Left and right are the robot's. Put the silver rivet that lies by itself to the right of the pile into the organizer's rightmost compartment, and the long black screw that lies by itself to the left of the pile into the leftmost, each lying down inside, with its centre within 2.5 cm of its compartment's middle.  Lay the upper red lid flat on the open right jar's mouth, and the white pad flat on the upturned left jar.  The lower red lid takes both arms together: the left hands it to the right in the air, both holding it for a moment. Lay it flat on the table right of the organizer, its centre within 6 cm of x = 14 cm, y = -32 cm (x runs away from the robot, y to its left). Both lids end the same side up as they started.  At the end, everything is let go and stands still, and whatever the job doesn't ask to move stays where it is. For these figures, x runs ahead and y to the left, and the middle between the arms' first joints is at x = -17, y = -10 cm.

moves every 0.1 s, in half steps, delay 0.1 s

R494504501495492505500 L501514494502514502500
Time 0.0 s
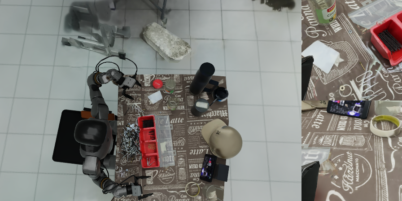C576 R495837214593533515513507401082e420845222 L476817338569560460454495412082e413812355

R488506504492482511500 L500530486507530505500
R479512510487470522500 L499552480518548509500
R472516515485464529500 L498564476525560514500
R464520518484460535500 L495580470535568515484
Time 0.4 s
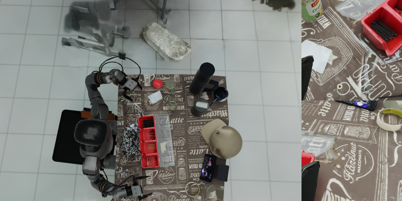C576 R493838215588542523525501403082e419842216 L475823335558566451438497422082e412810354

R459522519484458537500 L492592467542570511484
R455522522482456537500 L480606463545576503469
R451522522482454535500 L471616458544582495477
R448522527481450530500 L459608462529588491488
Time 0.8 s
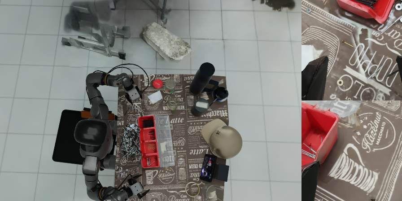C576 R485841218568563537550497414082e417832205 L473839330532581450411507454051e415807355

R442522530482446525500 L452596467515592493500
R437518537481442519500 L448572478498590502500
R432516540482438515500 L445554489489584510500
R430514542482440511500 L446538495483576517500e564478508
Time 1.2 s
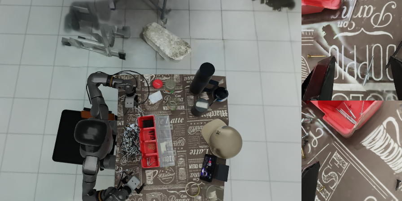C576 R474846224541578548576499435082e414824199 L466855325506584446401510505045e418807356

R430512540481442509500 L445530499481572521500e578470503
R448508529483454507500e488456486 L454524493483556521500
R463506520487466506500e495454485 L462522490485538517500
R484500511494482503500 L468518491490520514500
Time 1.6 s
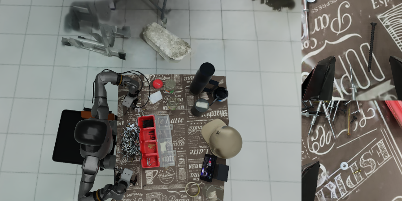C576 R462849231519585549593500464082e411818197 L459860325476580444410503544045e430805357

R495498507500494500500 L479510495495508509500e512498498
R504496499 L488502498e508490499
R503498495 L497498496
R503496495 L503496493
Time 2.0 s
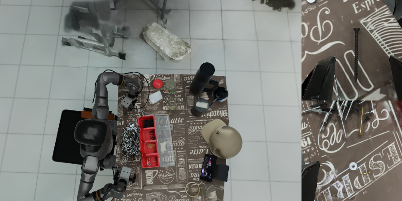C576 R461849232514586549595502469082e411815196 L455863325468577445413499549045e432805357

R505496493 L505494493
R505496495 L501496496
R503498495 L499496496
R502498498
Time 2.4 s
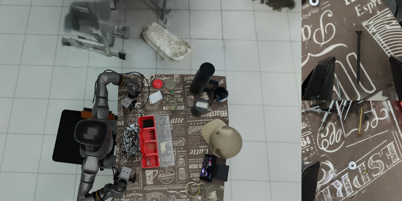C576 R461849232515586549595501469082e411815196 L455862325468577444413500549045e432805357

hold
hold
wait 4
L497514494493500505494
L496528488487498508494
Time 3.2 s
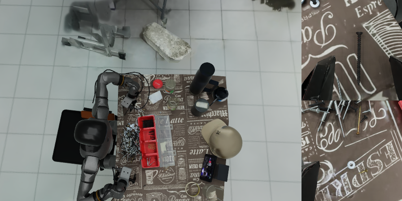C576 R461849232516586549595501468082e411815196 L456862324469576443413501549044e432806356

L489536486487498510488
L478540491494500511488
L481534493497502507488e508516497
L487528492499502504490e510508498
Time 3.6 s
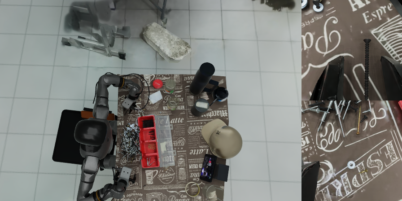C576 R461849232516586549595501468082e411815196 L455867321467570437412502547028e432813356

L485522494501502504494
L487518494
L491512497
L494508499
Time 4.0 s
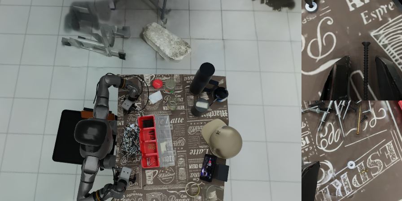C576 R461849232516586549595501468082e411815196 L454869320467569436412501547021e433814356

L494506499500500502494
L494506499500500502494
L496506499502500502490
L496506501502500502491
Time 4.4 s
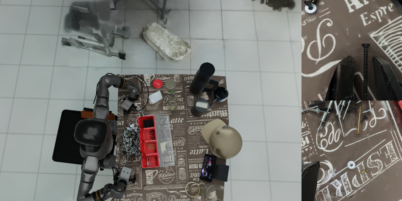C576 R461849232516586549595501468082e411815196 L454869319467569436412502548014e433814356

L496506501502500502493
L496506503502500502495
L498506502
L498506502
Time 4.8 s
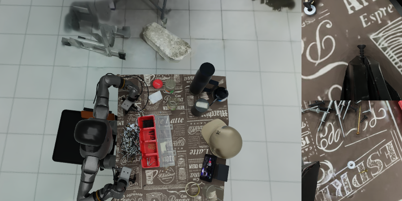C576 R461849232516586549595501468082e411815196 L454870319466569436412502548001e433814356

L498506500
L498506500
L500486500502500502504
L500468500
L506444499
L518426489
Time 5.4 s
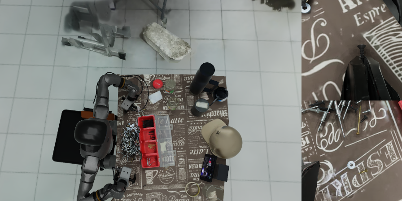C576 R461849232516586549595501468082e411815196 L453867321465570438412498548001e434810356

L522432488493498497500
L522442486493498497500
L514464489493500497500e517466493
L509480492
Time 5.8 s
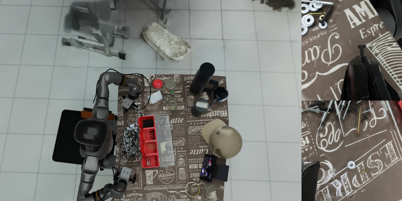C576 R461849232516586549595501468082e411815196 L455857320465570438412499548001e436801356

L503492493
hold
L502496498
hold
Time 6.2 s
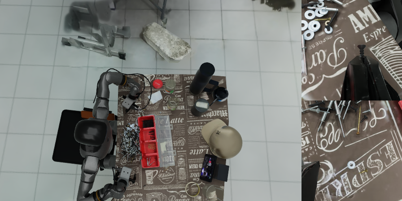C576 R461849232516586549595501468082e411815196 L456856319465569437412500548001e437799355

hold
hold
hold
R501500496 L528500485500490500500
R503500491500504500500 L556500470500480502500
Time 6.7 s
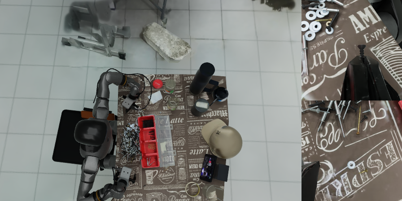C576 R461849232516586549595501468082e411815196 L457855319466569437412501548001e438800355

R506500485500508500500 L587494451501464508500
R505498481500510500500 L598492445507456515500
R507498479502512502500e489484498 L599488439510444521500
R506496477502514502500e488482498 L597486439512434522500
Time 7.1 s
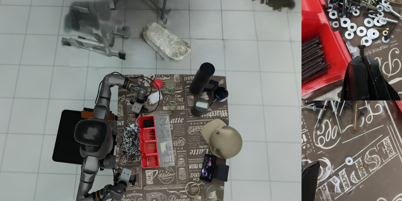C576 R461849230517586548594501465082e410814196 L474852309480568429404501528001e440809355

R507494479504516499500 L575490453511428518500
R507492479504518497500 L556494460509422515500
R506492477502520498500 L535500476505422507500
R506492473502520498500 L530496483504424499500
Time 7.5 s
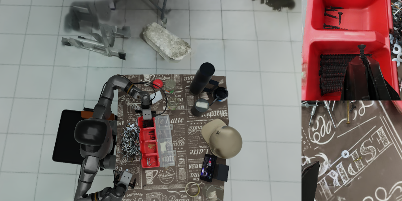C576 R462848226521586547590502457082e408812196 L487851300505570429402492484001e445811354

R505492471498520498500 L519496491503426493500
R505490469496522499500 L517492491500428490500e476532502
R505490469490520502500e493480497 L510494496500428490500e477548498
R503488469488518502500e497474496 L512490500500428488500
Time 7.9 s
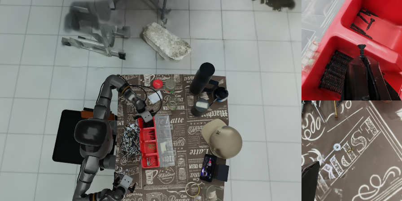C576 R462847221526586543584501446082e406812197 L490852298537571440419493442001e441813354

R501488471488512504500 L509494505500428490500
R501488471489510506500 L505500503499430492500
R501490471489508506500 L500514502497444494500
R500490474491506508500 L496532501497456496500
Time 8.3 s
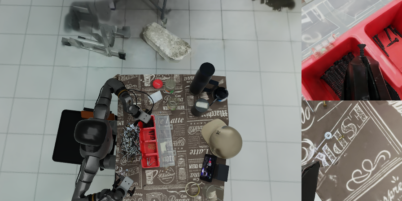C576 R462845217526590535581499441082e407808196 L492852299563568462451496413001e439823352

R500490474493506507500 L500544502499476496500
R502490473493506507500 L504550501503490495500
R502492475495506505500 L507544505505498495500
R502494477495506505500 L504536501
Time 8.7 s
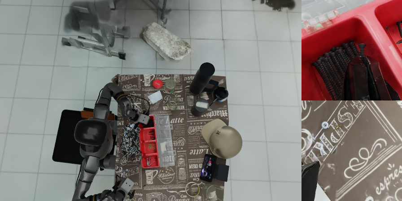C576 R462843213522593530580501440082e408804195 L491860299567568470464495407001e436830349

R503494479494506503500 L504524501
R503496481496506501500 L504518499
R504496487498506500500 L502510500
R502498489e498488500 L498508498
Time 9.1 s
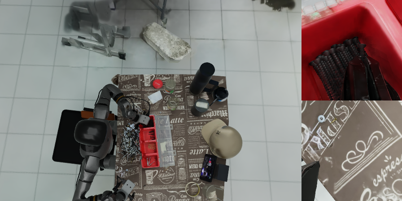C576 R462843211521594528579501438082e409803195 L492864299568567471465496407002e434833348

R503498493e498488500 L496506499502500500514
R504498497 L496504499502500500507
R506496497
R505496495
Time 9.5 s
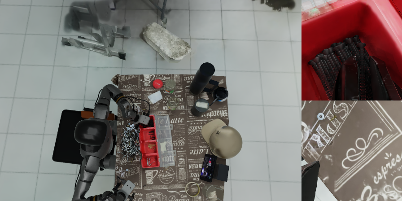C576 R462843210520594527578502437082e409801195 L492865299568567471465495407009e434833348

R503498495
hold
hold
hold
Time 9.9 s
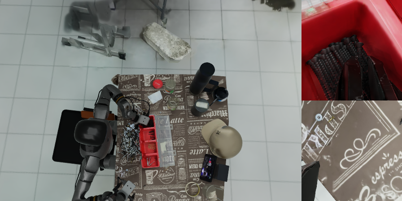C576 R462843210521594527578501437082e409801195 L492865298568567471464496407007e434833348

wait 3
L500474500
L500446500
L502420498496504499500
L501412496494504499500
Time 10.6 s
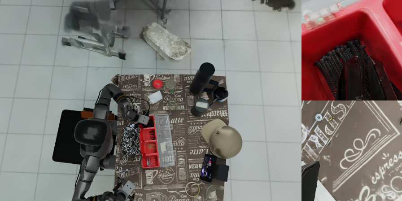C576 R462843210521594528578501437082e408801195 L492860299569567473464498407007e435831349

L502434502489518498500
L503456506485530496500
L507474519485548494500
L519472527486558486500
